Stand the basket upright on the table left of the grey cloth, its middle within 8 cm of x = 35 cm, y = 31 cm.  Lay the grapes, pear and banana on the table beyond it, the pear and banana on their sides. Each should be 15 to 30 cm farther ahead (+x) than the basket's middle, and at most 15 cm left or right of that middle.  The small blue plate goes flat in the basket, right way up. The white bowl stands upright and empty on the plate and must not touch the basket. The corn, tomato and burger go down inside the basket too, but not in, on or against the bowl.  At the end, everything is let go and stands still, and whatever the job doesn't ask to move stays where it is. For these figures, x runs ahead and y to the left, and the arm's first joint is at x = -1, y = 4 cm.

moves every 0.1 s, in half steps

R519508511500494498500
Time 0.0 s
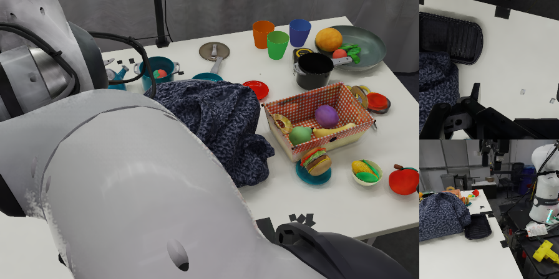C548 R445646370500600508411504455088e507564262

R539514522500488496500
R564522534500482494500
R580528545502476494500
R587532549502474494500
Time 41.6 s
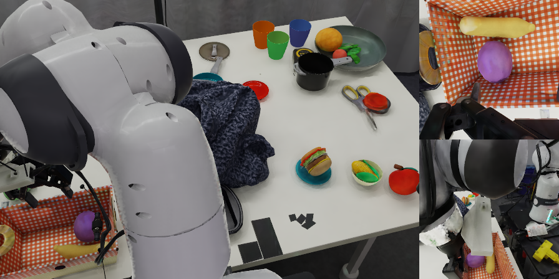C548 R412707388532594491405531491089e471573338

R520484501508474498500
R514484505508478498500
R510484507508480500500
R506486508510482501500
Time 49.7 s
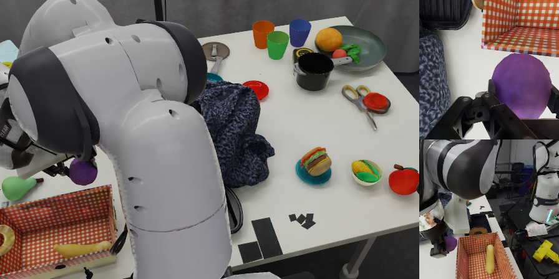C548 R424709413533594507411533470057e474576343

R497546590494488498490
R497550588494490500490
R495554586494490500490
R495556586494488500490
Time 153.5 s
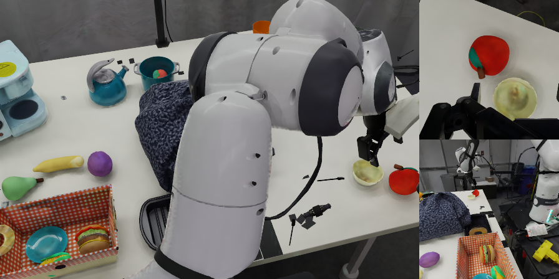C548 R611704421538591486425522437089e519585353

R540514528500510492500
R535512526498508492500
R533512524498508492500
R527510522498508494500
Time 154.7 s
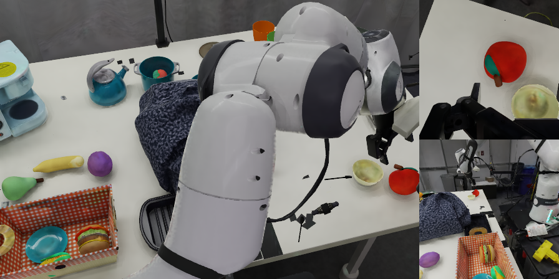C548 R618705423541590486424525441089e522589356

R507508512496504496500
R507506512496504496500
R505504510
R502502508
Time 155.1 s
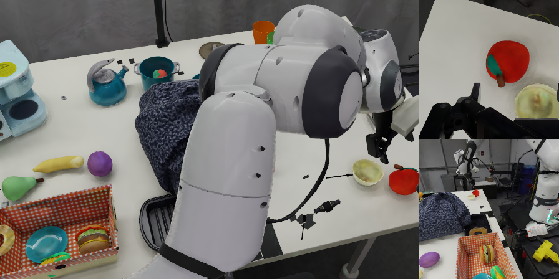C548 R619707425542589484423525442089e522592358

R500498504
hold
R498496496
R498496496
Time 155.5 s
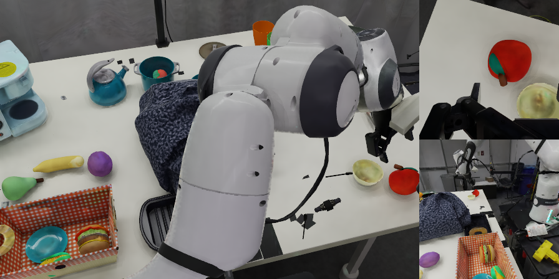C548 R619707426542589483423526442089e521592358

R498498496
R496498496
R496500498
R496500498
R496500498
R496500498
R496500498
R496500498
R496500498
R496498498
R496498498
R496498498
R498498498
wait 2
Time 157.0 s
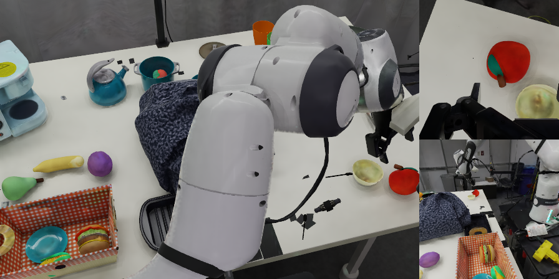C548 R619707425542589483423525442089e521592358

hold
R508518496502502500500
R516536493
R529558488504504500500
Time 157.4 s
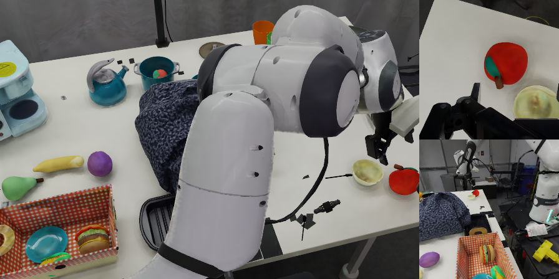C548 R618708423542589482422525442089e522592358

R541574488506506498500
R548586493506506498500
R550590497506506498500
R548586503506504498500
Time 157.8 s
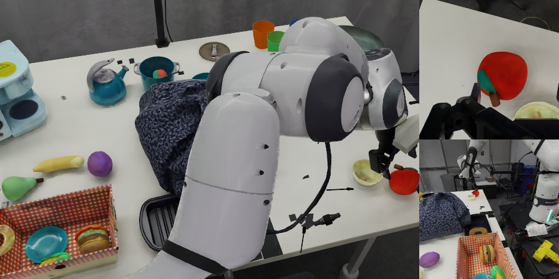C548 R622717419541589481421524444089e525597360

R547576511506502496500
R543560516506502496500
R539552518506500496500
R535546520506500498500
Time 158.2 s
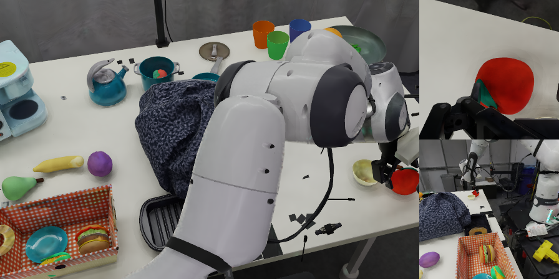C548 R625724417541589481420525445089e527602362

R533542520506500498500
R531540518506500498500
R529532518
R527532518
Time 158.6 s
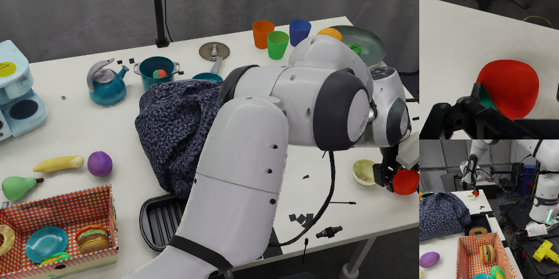C548 R627727417541589481420525445089e529604362

R527532518
R527536518
R527534518
R525532517
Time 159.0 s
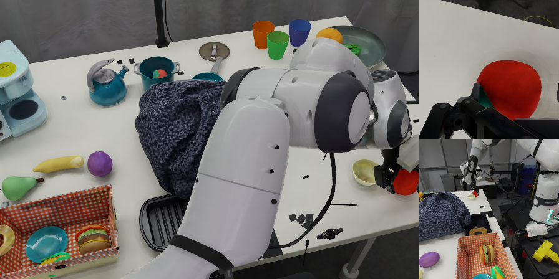C548 R628729417541589481420525445089e529605363

R523528517
R519524517
R519522517
R517522517
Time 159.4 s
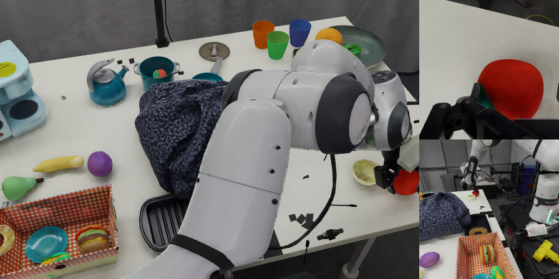C548 R629730418541589482420526446089e530607363

R517520513
R512516509502498500460
R508508506500498500460
R502502504500498500460
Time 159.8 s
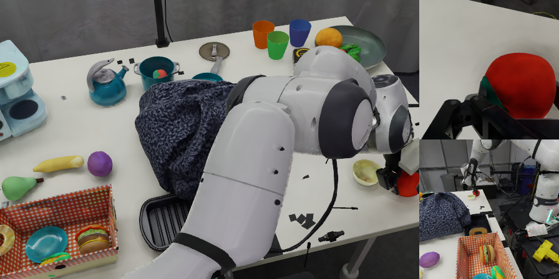C548 R631732419542589484420527446074e532610363

R498498502500498500460
R496498498498498500460
R496498498498500500460
R496498498498500500460
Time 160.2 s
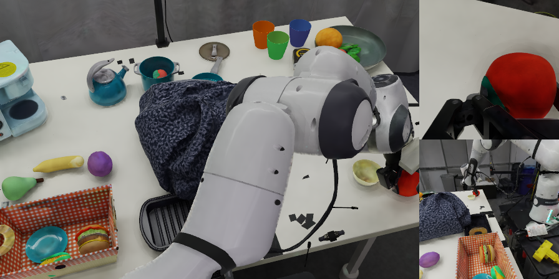C548 R631732420542589484421527445073e532610363

R496498498
R496498498
R496498498
R496498498
R496498498
R498498496
R498498494
R500498494
R500498494
R500498494
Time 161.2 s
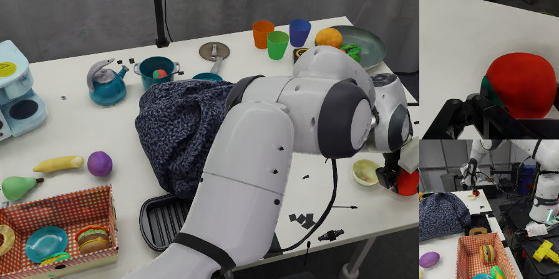C548 R631732420542589484421527445073e531610364

R500498494
R500500496
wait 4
R500480500
R500462500
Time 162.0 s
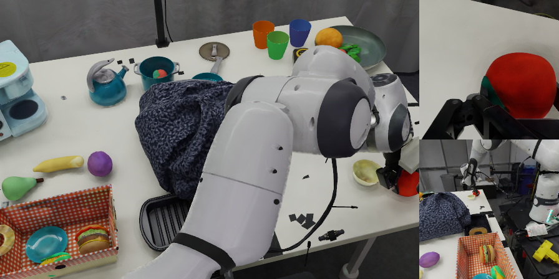C548 R631732419542589483421527445073e531609364

R492438498
R480416497
R452414491504500504490
R429422486504500504490
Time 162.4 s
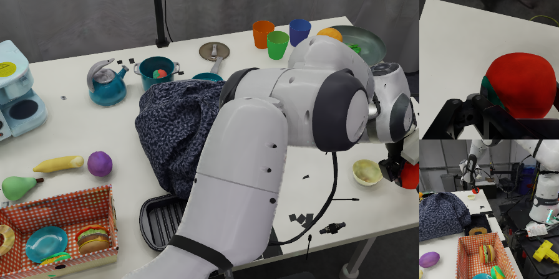C548 R630723420543589483421528446072e528604362

R407438479504500506490
R397452474504502504490
R393460472506504504490
R395464472510506503490
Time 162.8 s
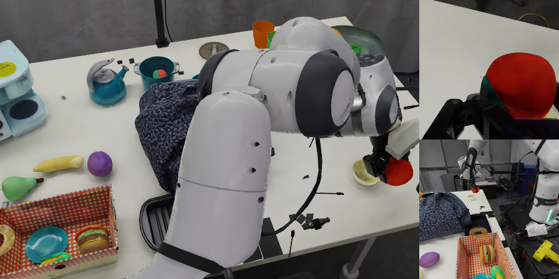C548 R616718417540590483420526446072e520594360

R397464474510504501490
R401464476512504501490
R403464477512504499490e461424448
R403464479512502499490
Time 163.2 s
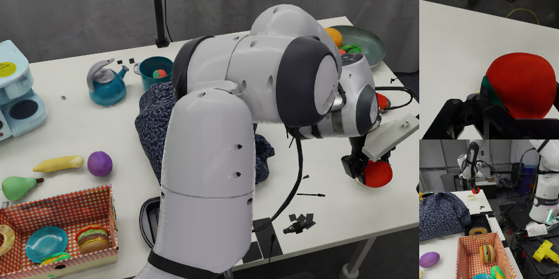C548 R602715414539591483418526449072e512586356

R405464479512502499490
R405462481512502499490
R405462483512502499490
R403462485512502499490
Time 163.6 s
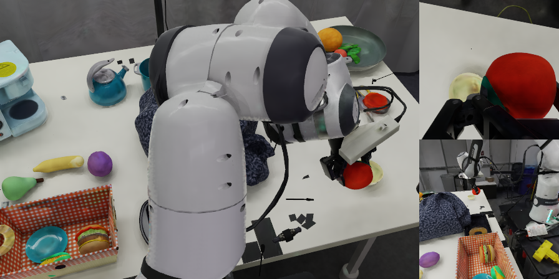C548 R588712411538591484417526451072e507579350

R405464485512502499490
R405464485514502499490
R407464485514502499490
R407464485514500499490
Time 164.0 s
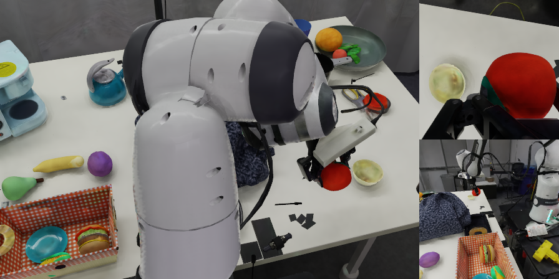C548 R574710408538591486416527453072e501573344

R407464487514500501490
R407464487514502501490
R409462487514502501490
R409462487512502501490
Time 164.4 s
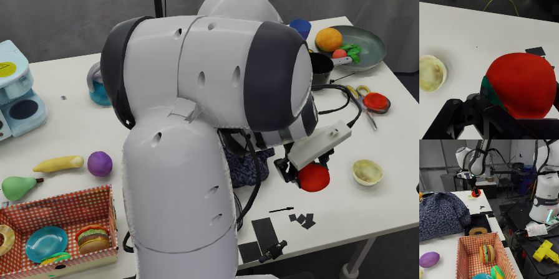C548 R560707406537592488415528455072e498567336

R409460485512502501490
R409460485510504501490
R409458483510504501490
R411458483510504501490
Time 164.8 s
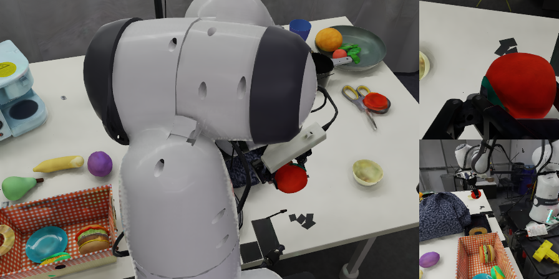C548 R546705403536593490414529457072e498563328

R411458485510504499490
R411460485512504499490
R409460487512504499490
R409460487512502501490
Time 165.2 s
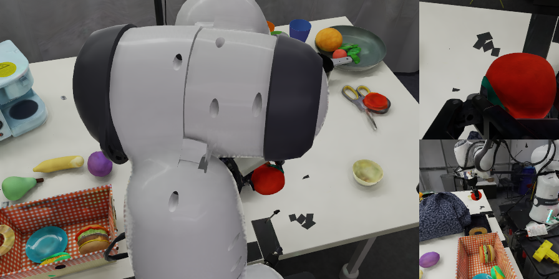C548 R532702400535593492413529459072e498560321

R411458487510502501490
R413458487510504499490
R414458489512504499490
R414458489512504499490
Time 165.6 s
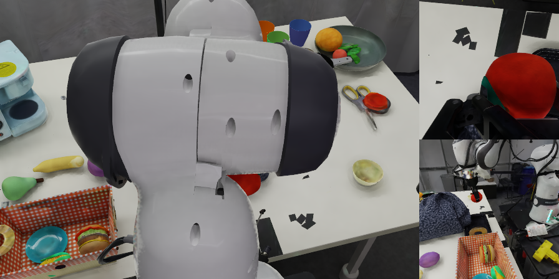C548 R518700397534594493412529461072e499558314

R416460489512504499490
R416460489512504497490
R414462489512504499490
R414464489512504499490
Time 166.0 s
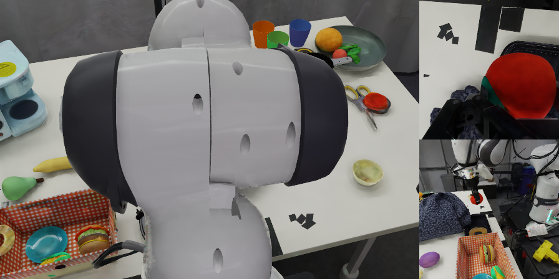C548 R504697395534594495412530463072e499557310

R412466489512504499490
R412468489512506499490
R410470489510506501490
R408472489510508501490
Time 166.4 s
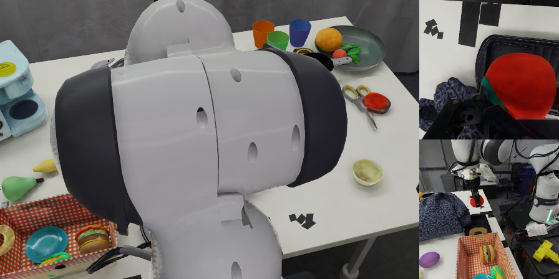C548 R491695392534594498412531464072e499557307

R408474491510508501490
R410474491510508501490
R410476493510506499490
R410474497512506499490
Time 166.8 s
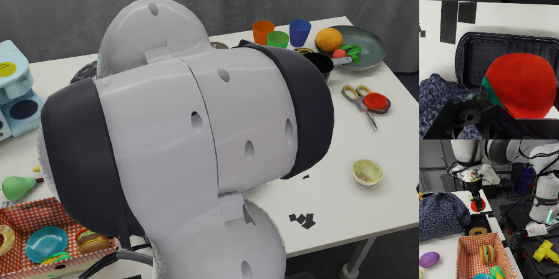C548 R477695388533594499411531466072e497557306

R408474499512506499490
R408476501510508499490
R406478503510508499490
R406482505510508499490
